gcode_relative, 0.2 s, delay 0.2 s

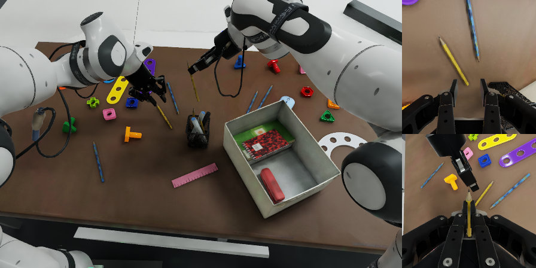R 581 52 238, -12 74 -66, 89 -22 -41, 6. L 559 178 96, -4 -38 -93, 17 -92 36, 37. Camera -8 -38 847, 51 6 -86, 9 -100 -2

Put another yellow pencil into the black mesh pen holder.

T1 G91 G1 X-15.2 Y5.4 Z-10.7 A2.8 B-4.2 C4.9 S0.0
T2 G91 G1 X5.8 Y3.0 Z-12.9 A2.6 B6.1 C5.2 S37.5
